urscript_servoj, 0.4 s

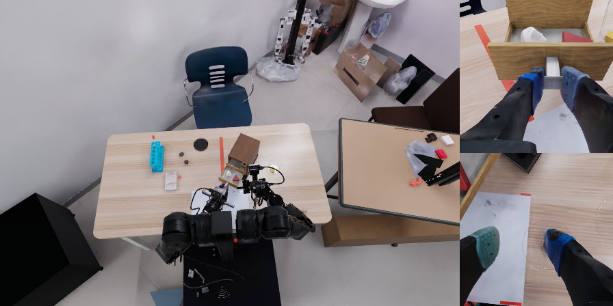R joints 6 40 -33 119 33 -38 -71, 257 -133 146, 44 9 -90, 7 -100 -7, 36. L joints 10 -21 46 89 -13 15 -12, 264 -11 137, 84 -50 -21, -51 -86 0, 12. Camera -188 -4 1346, 46 -3 -89, -7 -100 -1
servoj([0.1026, 0.6970, -0.5777, 2.0686, 0.5783, -0.6553, -1.2313]) # right
rq_move(158) # right
servoj([0.1694, -0.3651, 0.7977, 1.5597, -0.2344, 0.2688, -0.2010]) # left
rq_move(222) # left

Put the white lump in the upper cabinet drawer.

servoj([-0.0985, 0.7122, -0.4270, 2.1107, 0.4913, -0.6145, -1.2110]) # right
rq_move(159) # right
servoj([0.0265, -0.2572, 0.7994, 1.4359, -0.2427, 0.2377, -0.1354]) # left
rq_move(255) # left
